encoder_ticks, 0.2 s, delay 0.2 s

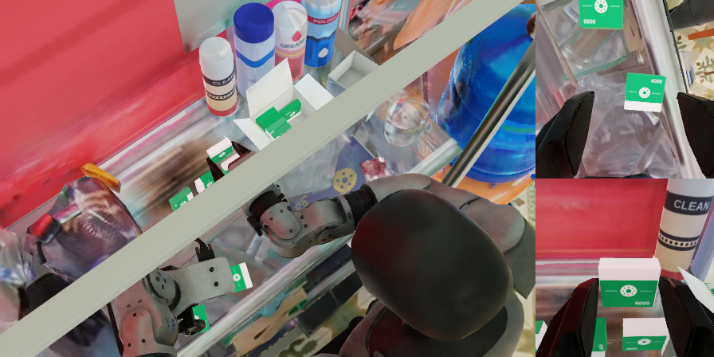R joints -65 -10 58 7 54 9 -72, 384 26 82, 99 -3 -15, -3 -100 1, 40. L joints -85 95 -73 -14 -25 7 -80, 225 196 64, -10 -27 -96, -94 33 0, 59. Camera 15 222 959, 31 -24 -92, -61 -79 0
1313,1935,2711,2128,2664,2154,1225,40,1085,3128,1220,1888,1762,2128,1140,59

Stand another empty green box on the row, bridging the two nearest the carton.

1334,1962,2736,2160,2632,2114,1246,35,1085,3128,1220,1888,1762,2128,1140,60
